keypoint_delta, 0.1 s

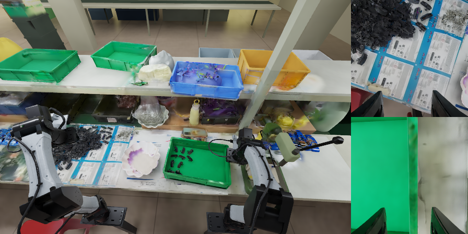R 301 756 376, -5 97 24, 98 10 -17, 42. L -488 580 391, -13 89 44, 96 0 28, 47. Camera 880, 0 74 68, 100 0 0

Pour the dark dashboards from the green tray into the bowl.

R500511500505501500496500502 L500500500504499501496499499
